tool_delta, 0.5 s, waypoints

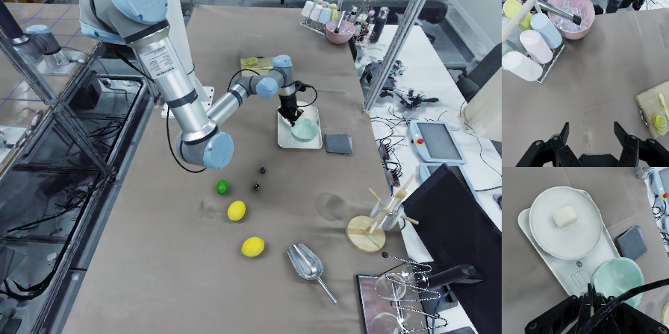R 200 900 883, 25 95 -17, 78 -31 -54, 4. L 218 778 1875, 7 99 -13, -28 -11 -95, 88. Camera 1005, 0 82 57, 100 0 0

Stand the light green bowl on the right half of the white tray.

R507488497500500499496
